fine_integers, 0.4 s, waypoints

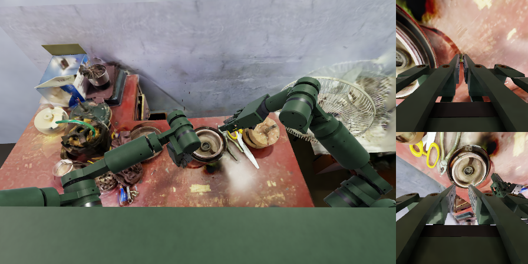R 529 -109 196, 28 43 -86, -81 58 3, 27. L 438 61 22, 0 0 -100, -70 71 0, 7. Base. Head 0 58. Camera 115 -3 811, 53 0 -85, 0 -100 0
52858,-10860,19582,-12040,23658,3697,2736,43789,6141,2222,-11854,29077,50,715,0,0,0,3,10102

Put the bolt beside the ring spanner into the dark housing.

52995,-7615,25901,-12006,21429,4792,2199,44901,5407,7180,-11930,29064,-8,121,-4,-1,7,-2,10080
